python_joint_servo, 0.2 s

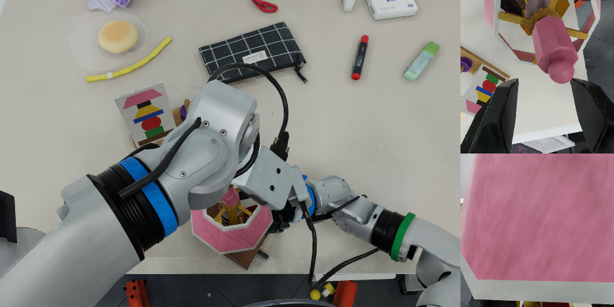R joints -52 -49 67 3 73 -26 57, 229 9 148, -10 98 20, 99 10 1, 46. L joints -155 41 -118 0 -52 27 -83, 246 38 246, 9 15 -98, -86 50 0, 42. Camera 76 32 671, 43 -7 -90, -15 -99 0
right.servo_j([-0.907, -0.858, 1.161, 0.046, 1.269, -0.460, 0.991])
right.gripper.move(0.046)
left.servo_j([-2.713, 0.724, -2.052, 0.000, -0.899, 0.475, -1.444])
left.gripper.move(0.042)

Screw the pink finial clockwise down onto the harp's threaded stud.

right.servo_j([-0.910, -0.856, 1.168, 0.044, 1.266, -0.451, 0.993])
right.gripper.move(0.000)
